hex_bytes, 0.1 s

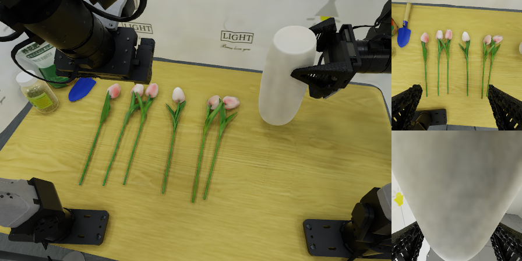R 183 296 360, -99 5 14, -13 10 -99, 87. L -134 275 300, 6 89 45, 99 1 -14, 94. Camera 544, -2 84 55, 100 3 0

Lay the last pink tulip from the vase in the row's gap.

800800800800800800241800800800800800800004
